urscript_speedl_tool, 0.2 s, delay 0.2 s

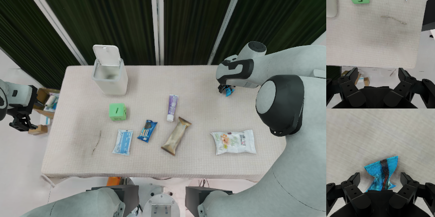R 362 855 481, -1 100 0, 90 1 44, 85. L -491 639 236, 0 100 0, 5 0 -100, 85. Camera 870, 0 92 39, 100 0 0

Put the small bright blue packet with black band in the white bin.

speedl(in_tool([0.000, 0.000, 0.000, 0.00, 0.00, 0.00]), a=5) # right
rq_move(121) # right
speedl(in_tool([0.000, 0.000, 0.000, 0.00, 0.00, 0.00]), a=5) # left
rq_move(1) # left
